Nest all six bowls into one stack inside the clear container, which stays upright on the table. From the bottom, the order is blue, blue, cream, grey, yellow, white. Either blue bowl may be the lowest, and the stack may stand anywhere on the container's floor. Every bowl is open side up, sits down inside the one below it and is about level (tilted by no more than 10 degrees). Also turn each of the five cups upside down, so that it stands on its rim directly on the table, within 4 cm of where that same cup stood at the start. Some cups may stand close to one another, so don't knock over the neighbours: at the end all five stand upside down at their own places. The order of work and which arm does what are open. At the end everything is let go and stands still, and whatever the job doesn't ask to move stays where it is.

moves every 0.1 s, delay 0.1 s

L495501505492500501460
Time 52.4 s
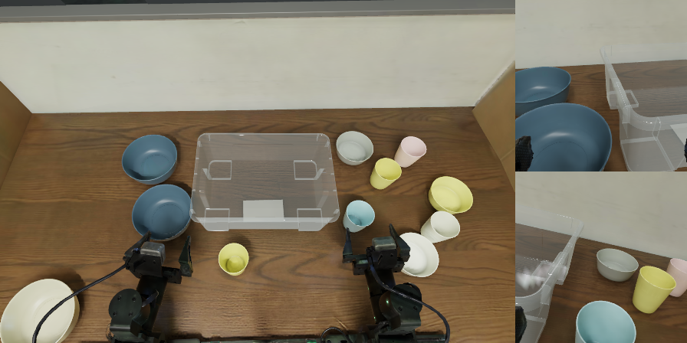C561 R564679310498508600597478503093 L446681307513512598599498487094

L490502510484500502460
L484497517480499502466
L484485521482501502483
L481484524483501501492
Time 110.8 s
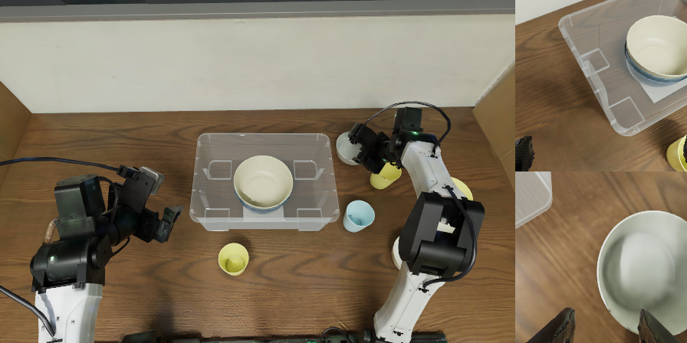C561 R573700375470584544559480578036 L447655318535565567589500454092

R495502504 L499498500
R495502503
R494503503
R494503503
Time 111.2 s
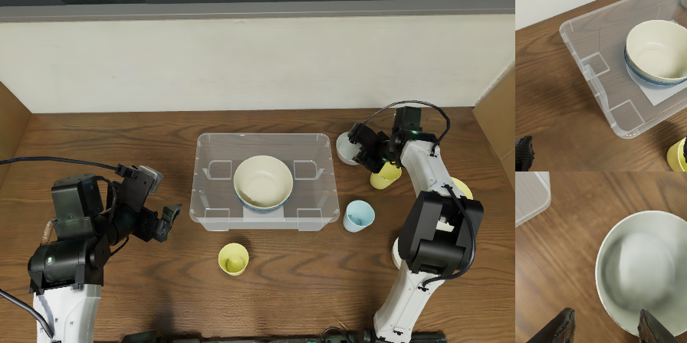C561 R573700375470585544559480578036 L447654318535564568589500454092

R495503502
R498502501
hold
hold
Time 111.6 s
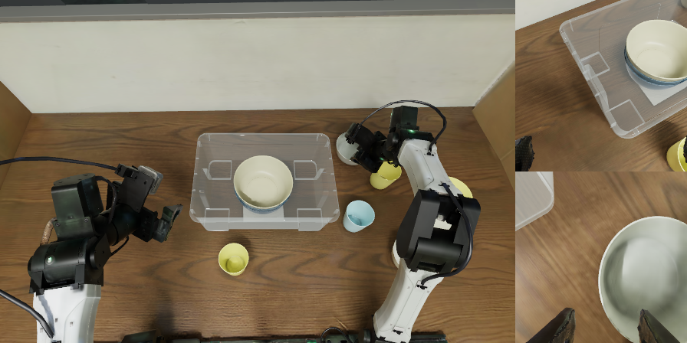C561 R572701376470585543557480580036 L447654318535564568589500454092

hold
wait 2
R498509502
R496518505
R494525507
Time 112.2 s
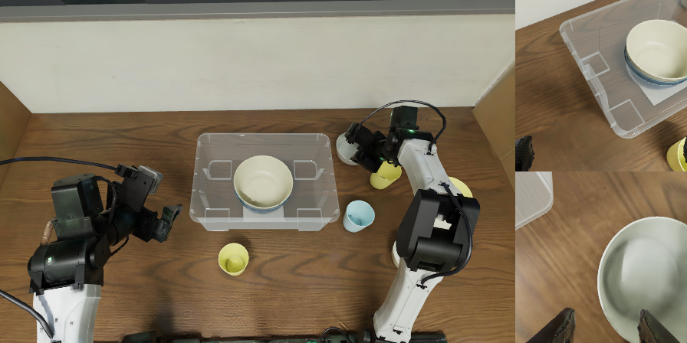C561 R572702376470585544557479580036 L447654318535565568589500454092

R492530504499500501500
R492529502
R493527499497501501500
R494523498497502501500
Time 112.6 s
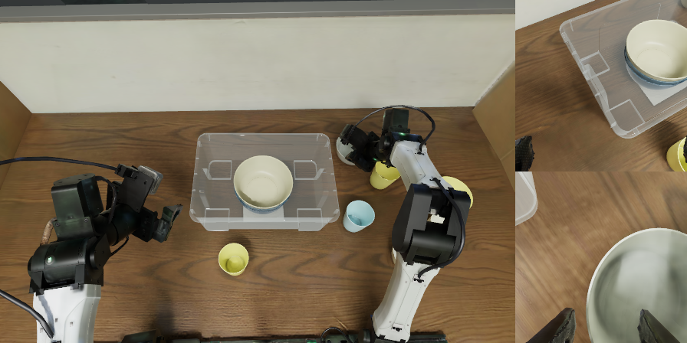C561 R570708380470584545555476580036 L447654318535565568589500454092

R495519497497502501500
R497515495497502501500
R498513494497502501500
R499511494497503501500
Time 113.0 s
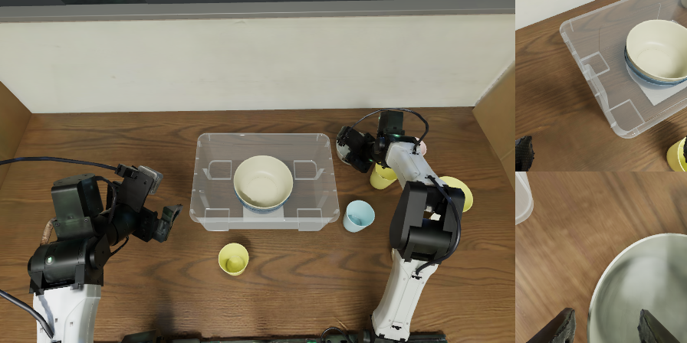C561 R569710382470584545555476580036 L447654318535564568589500454092

R499511493497503502500
R499511493497502502495
R498511493497502501495
R499507495497502501491
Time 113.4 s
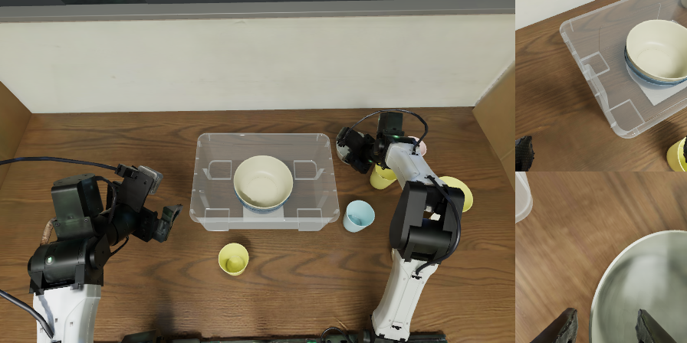C561 R569712381470584545555477580033 L447654318535564568589500454092

R499504497499501501491
R500501499499501500491
R500501499499500500491
R500499500500500500491
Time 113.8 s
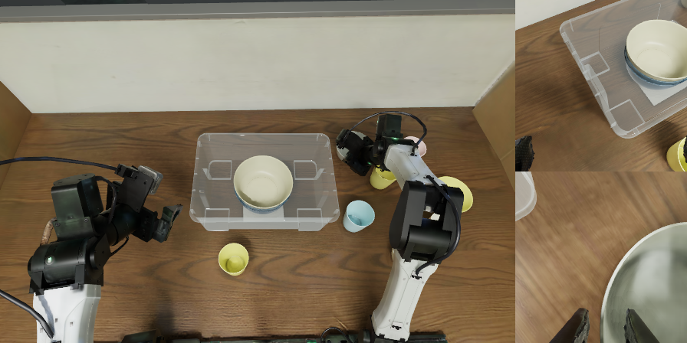C561 R569713380470585544557479580019 L447654318535564568589500454092

R500499500500500500492
R500499500500500500493
R500499500500500500495
R500499500500500500495
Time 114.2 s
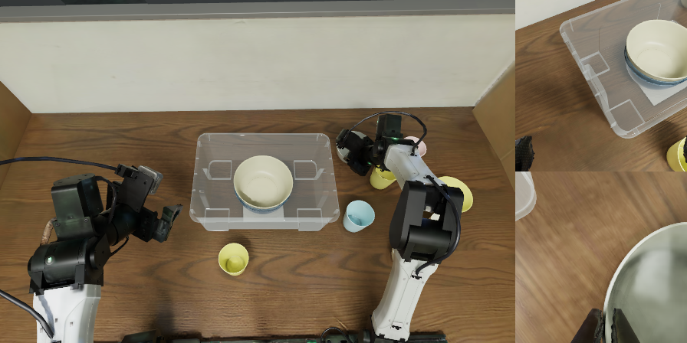C561 R569713380470585544557479580006 L447654318535564568589500454092

R500499500500500500495
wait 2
R501479506504500499506
R502458512508500499500
R502459510506500499500
